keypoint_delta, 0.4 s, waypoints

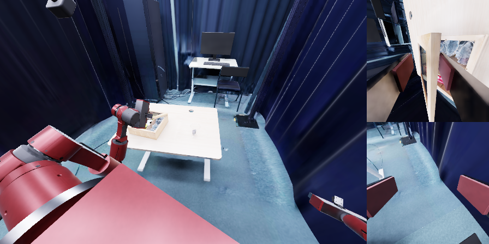R 682 688 230, 39 67 63, 84 0 -54, 92. L -222 487 669, 23 64 74, -19 77 -61, 38. Base. Head 31 39. Camera 674, 0 63 78, 100 0 0

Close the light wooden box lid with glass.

R500500500500500500500500500 L497522489504489511502494502 E499500
